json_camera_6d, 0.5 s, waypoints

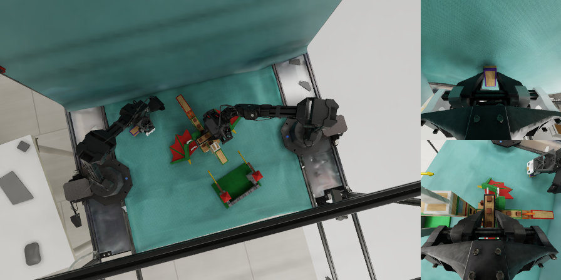R -12 -19 1364, -57 47 67, -57 -82 10, 31. L -344 -58 1490, -28 39 88, 71 70 -8, 31. Camera 1495, 1 -12 -99
{"right": {"position": [-0.012, -0.019, 1.364], "rotation": [-0.595, 0.324, -0.736, -0.565, -0.819, 0.096], "gripper": 0.031}, "left": {"position": [-0.344, -0.058, 1.490], "rotation": [0.643, -0.601, 0.475, 0.712, 0.697, -0.081], "gripper": 0.031}}

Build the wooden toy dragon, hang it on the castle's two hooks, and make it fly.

{"right": {"position": [-0.012, -0.019, 1.364], "rotation": [-0.594, 0.324, -0.736, -0.566, -0.819, 0.097], "gripper": 0.000}, "left": {"position": [-0.312, -0.035, 1.361], "rotation": [0.239, -0.846, 0.477, 0.964, 0.266, -0.010], "gripper": 0.000}}
